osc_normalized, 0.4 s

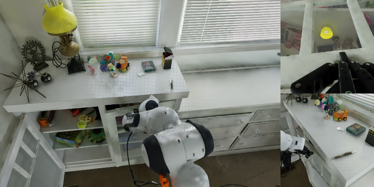R 669 -128 -136, 59 -11 -80, 26 96 6, 0. Camera -16 192 793, 64 -29 -71, -41 -91 1

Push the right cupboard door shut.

[0.065, -0.010, -0.001, -0.058, -0.017, 0.002, 1.00]
